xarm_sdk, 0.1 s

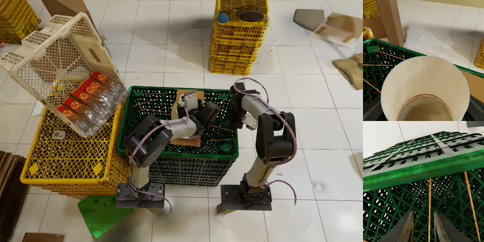R 315 -192 57, 3 0 -100, -96 27 -3, 19. L 386 40 136, 85 38 -35, 40 -91 -1, 65. Camera -142 39 958, 46 2 -89, 2 -100 -1
right.set_servo_cartesian([314.5, -192.2, 56.7, -178.3, 0.8, -105.4])
right.set_gripper_position(184)
left.set_servo_cartesian([386.2, 39.9, 136.1, -178.8, -69.3, 22.8])
left.set_gripper_position(612)

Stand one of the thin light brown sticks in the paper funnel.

right.set_servo_cartesian([309.8, -193.0, 55.7, -179.0, 0.3, -105.3])
left.set_servo_cartesian([385.6, 37.6, 139.0, -180.6, -70.1, 24.8])
left.set_gripper_position(589)
